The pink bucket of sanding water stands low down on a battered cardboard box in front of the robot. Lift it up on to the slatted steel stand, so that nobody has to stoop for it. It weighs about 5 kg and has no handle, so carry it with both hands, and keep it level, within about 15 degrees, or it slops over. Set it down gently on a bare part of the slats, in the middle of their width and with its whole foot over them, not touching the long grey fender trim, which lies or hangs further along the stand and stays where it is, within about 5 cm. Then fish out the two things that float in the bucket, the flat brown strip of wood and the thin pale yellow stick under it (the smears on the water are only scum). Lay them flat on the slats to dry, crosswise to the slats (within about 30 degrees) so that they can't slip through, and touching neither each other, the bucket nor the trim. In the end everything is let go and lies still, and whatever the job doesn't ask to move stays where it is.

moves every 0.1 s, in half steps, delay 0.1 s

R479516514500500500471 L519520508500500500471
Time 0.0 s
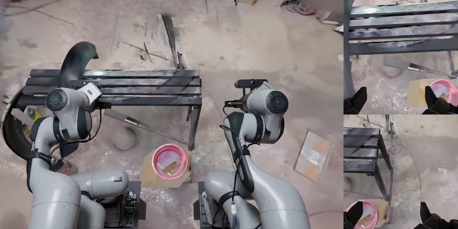C561 R579707377502586551600498499089e566663225 L415712380501589546600502495089e431661230

R456532527500500500471 L538540515500500500471
R449534531500500500473 L543544518500500500474
R438546537500500502483 L559554521498500498484
R432550540499500504493 L567558523497498495493
R427556543 L573564524497498495500
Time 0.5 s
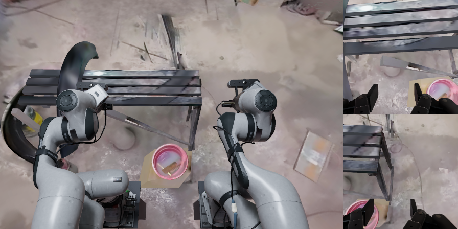C561 R573713381503587550600497500060e567659228 L420719382499589545600503494059e430659232

R439546535 L561552519497498495500
R439552532497502504500 L561556519497498495500
R438556529495502505500 L562558518495498495500
R431564530495500505500 L568566519493498495500
R442552526 L558556515495498495500
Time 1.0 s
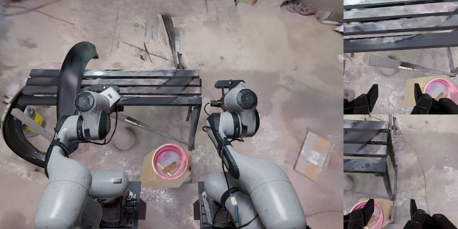C561 R562723386503588547600497500060e567652237 L429730385500590543600503494059e429653238

R443560522495500505500 L560560515493496493500
R443564520495502505500 L561564513491496492500
R438574519493502505500 L565572512491496494500
R448562515495500505500 L557560511491498494500
R449568511493500505500 L555564508491498494500
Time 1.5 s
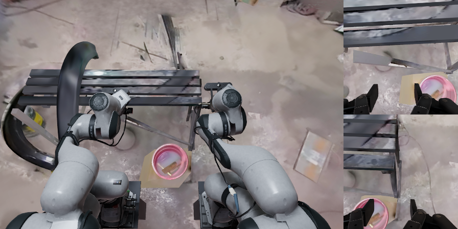C561 R553734389502590543600498501060e567645247 L438741387501592538600502495059e429646249

R452572507493500507500 L558566507491496494500
R448580505493502507500 L562574505489496494500
R455568502495502507500 L554562504491496494500
R458572498493502507500 L552566504491496492500
R460576495493500507500 L553568502491496492500
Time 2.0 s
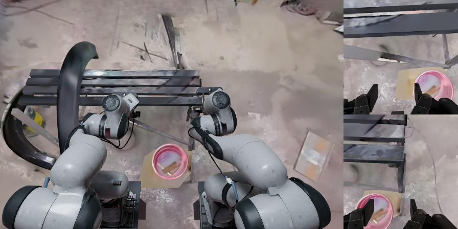C561 R545748389500593538600499501060e565639260 L446754387501595532600500495059e429639262

R459584492491500506500 L557576500489496492500
R465570493493502505500 L551564501491496494500
R467574492493502505500 L549568499489496494500
R470578488493502505500 L549572497489496494500
R468588484493502507500 L550578495489496494500
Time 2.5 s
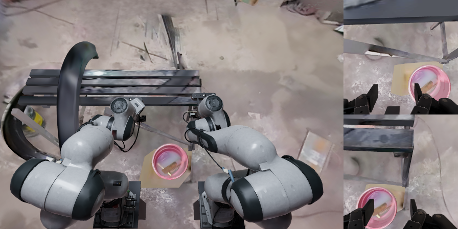C561 R540761388499595532600501502060e564635273 L452767385503596527600499496059e431635277

R474574487493502505500 L545566498491496494500
R474576485493502505500 L542570495489496494500
R477580483493502505500 L540574495489496494500
R477588482493502505500 L538582493489496494500
R483574485493502505500 L531568496491496494500
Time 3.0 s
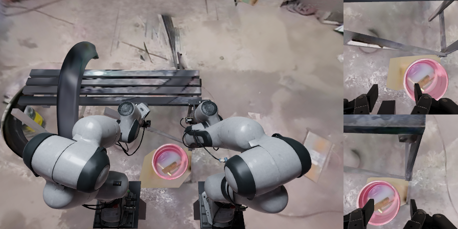C561 R537776384497596527600502503060e561634288 L457781382504598520600496496059e432634293

R487578483493502505500 L528572493491496496500
R491580484493502505500 L526576493491496496500
R489588484491502504500 L526584491491496496500
R490572486493500503500 L526570493491496494500
R492576488493500503500 L522576492491496494500
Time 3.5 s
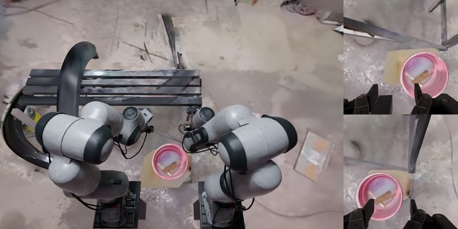C561 R535791379495598520600505502060e559636305 L460794379505599515600495498059e433637311

R492580490493500503500 L523580488489498494500
R488590488491500502500 L523588484489498496500
R487576494493500503500 L523572488491498496500
R489580494493500503500 L520576489492498497500
R493584495493500503500 L516580489492498497500
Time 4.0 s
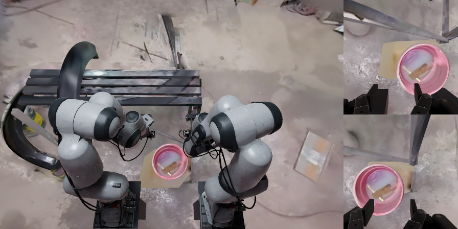C561 R534805374494599514600506502060e556642322 L462808375508599508600492499059e434644329

R494592491491500504500 L515588486492498499500
R495578493493500503500 L512574488494498499500
R497582495493500503500 L512578490494498499500
R497586495493500503500 L510582490
R499594494493500505500 L508590487496498499500
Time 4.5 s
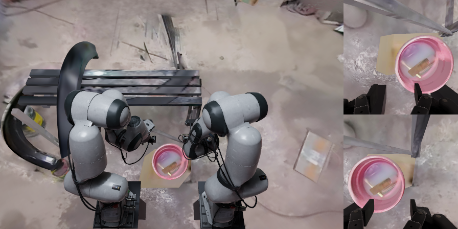C561 R534818371493599509600507502060e553651337 L463820371509600503600491500059e438653341

R498578498495498503500 L508578491
R500582498495498503500 L508582491496498499500
R502586498497498504500 L505586493
R503594496497496504500 L503592492
R504580499 L503578496
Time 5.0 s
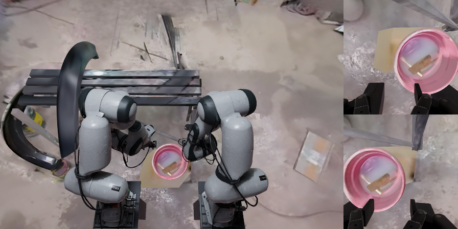C561 R534834367492600503600508501060e551666351 L463836367510599500599490502059e443667354

R504584499497496504500 L503584496
R504588501 L500588498
R504596501499496504500 L500596498
R504580503 L498580500
R504586503 L498584500502502500500
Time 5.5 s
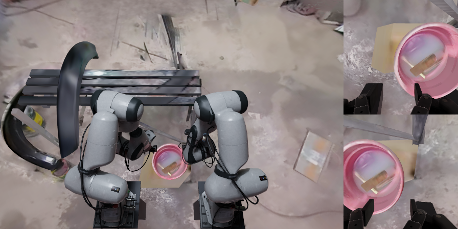C561 R534849364491600500600509501060e550681360 L463850364511599499599489503059e446683362

R503588505 L498588502
R503592507 L497592506
R503580507502496502500 L497582506
R504574509 L499574506
R504562511 L499564508
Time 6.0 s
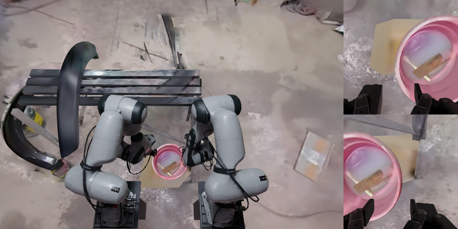C561 R535864363491600498600509501060e550697366 L463864362511599498599489503059e448698367

R502552513 L500554510
R502542513 L500546512
R502534511 L498538510
R502528511 L498532510
R502524511 L499528508
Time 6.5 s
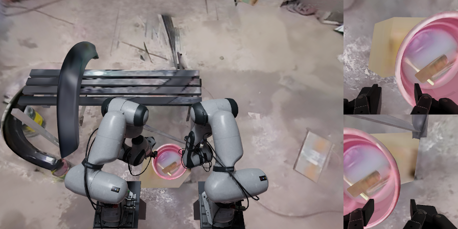C561 R535873363491600498600509501060e550706367 L463873362511599498599489503059e449707368

R502522511 L499524508
R504520511 L497524508
R504518511 L497522508
R504512511 L497516508
R502506511 L499512508
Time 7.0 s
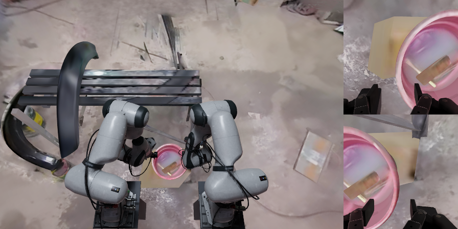C561 R535877363491600498600509501060e550710368 L463877362511599498599489503059e449711368

R502502509 L499506508
R502500509 L499504508
R503498507 L497502506
R501500504 L497502506
L499502504
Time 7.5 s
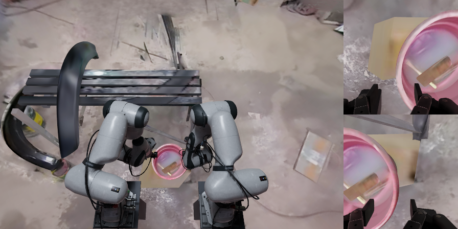C561 R535878364490600499599510502060e550712368 L463877363511599499599489503059e449712368

hold
hold
hold
hold
hold
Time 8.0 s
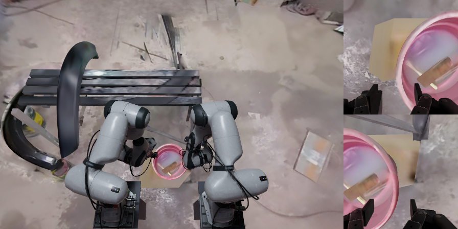C561 R536878364490599500599510503060e551712368 L463878363511599500599489502059e450712368

hold
hold
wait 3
R495528495500504500500 L501530504500502500500
R489558492500508500500 L504558509500506500500
R489558492500508500500 L503558507
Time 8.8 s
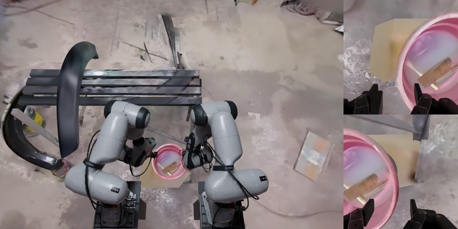C561 R535879364490599499599510502060e551713368 L463879364510599500599490501059e450714368

R487572494500510500500 L505574505498506500500
R489576496500510498500 L506578503498506502500
R488574500502512498500 L507578505498506502500
R489564502502510498500 L508566503498506502500
R489556504502510498500 L506558501498506502500
